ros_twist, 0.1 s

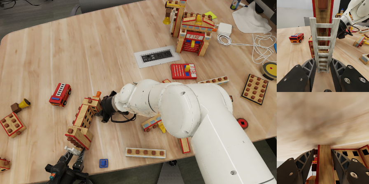R 547 55 22, 31 63 -71, -90 44 0, 43. L 364 140 64, 82 -41 -41, -44 -90 1, 31. Camera 171 -46 744, 50 -12 -86, -24 -97 0

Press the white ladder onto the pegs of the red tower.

right_twist: {linear: {x: 0.000, y: 0.000, z: 0.000}, angular: {x: 0.00, y: 0.00, z: 0.00}}
right_gripper: {position: 0.000}
left_twist: {linear: {x: 0.007, y: -0.002, z: 0.003}, angular: {x: 0.00, y: 0.00, z: 0.00}}
left_gripper: {position: 0.000}
